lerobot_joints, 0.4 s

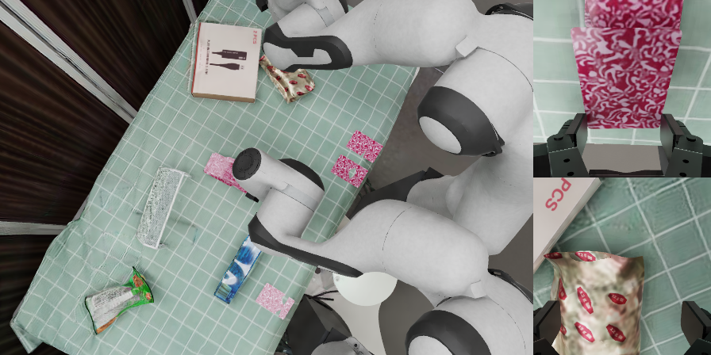R joints 0 21 -14 -123 8 143 -40, 554 -384 87, 0 0 -100, -40 -92 0, 85. L joints 78 -37 -116 -133 -56 110 -48, 288 -46 47, -46 -4 -89, 10 -100 0, 52. Camera 328 61 1126, 8 -11 -99, -84 -55 0
{"right_j1.pos": 0.0, "right_j2.pos": 21.2, "right_j3.pos": -13.6, "right_j4.pos": -122.9, "right_j5.pos": 8.0, "right_j6.pos": 143.2, "right_j7.pos": -40.5, "right_grip.pos": 100, "left_j1.pos": 78.3, "left_j2.pos": -37.3, "left_j3.pos": -116.2, "left_j4.pos": -132.8, "left_j5.pos": -55.6, "left_j6.pos": 110.4, "left_j7.pos": -47.8, "left_grip.pos": 62}

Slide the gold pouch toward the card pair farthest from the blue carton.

{"right_j1.pos": -0.2, "right_j2.pos": 22.8, "right_j3.pos": -13.8, "right_j4.pos": -120.6, "right_j5.pos": 8.6, "right_j6.pos": 142.4, "right_j7.pos": -38.4, "right_grip.pos": 53, "left_j1.pos": 78.0, "left_j2.pos": -37.1, "left_j3.pos": -116.1, "left_j4.pos": -133.5, "left_j5.pos": -55.5, "left_j6.pos": 110.7, "left_j7.pos": -47.6, "left_grip.pos": 49}
